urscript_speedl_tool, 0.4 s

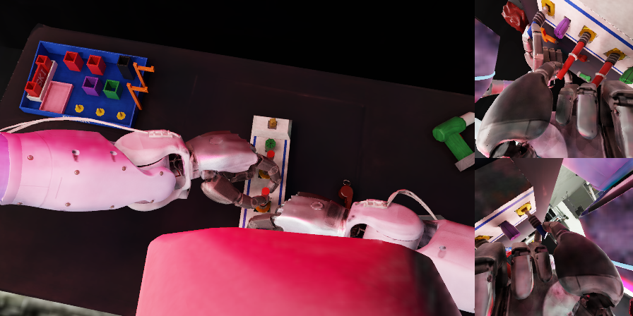R 33 690 78, -67 64 -37, 48 0 -88, 11, tips -46 -79 195, -44 -97 195, -28 -75 101, -8 -76 93, 11 -84 84. L 51 659 169, 59 71 -40, 57 -1 82, 11, tips -43 86 191, -43 104 191, -28 79 96, -7 80 91, 13 87 82. Camera 790, 0 94 34, 100 0 0

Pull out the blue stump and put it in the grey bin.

speedl(in_tool([-0.025, 0.038, -0.134, 0.00, 0.00, 0.00]), a=5) # right
rq_move(255) # right
set_thumb([0.000, 0.000, 0.000]) # right
set_index([0.000, 0.000, 0.000]) # right
set_middle([0.000, 0.000, 0.000]) # right
set_ring([0.000, 0.000, 0.000]) # right
set_little([0.000, 0.000, 0.000]) # right
speedl(in_tool([0.000, 0.000, 0.000, 0.00, 0.00, 0.00]), a=5) # left
rq_move(255) # left
set_thumb([0.000, 0.000, 0.000]) # left
set_index([0.000, 0.000, 0.000]) # left
set_middle([0.000, 0.000, 0.000]) # left
set_ring([0.000, 0.000, 0.000]) # left
set_little([0.000, 0.000, 0.000]) # left
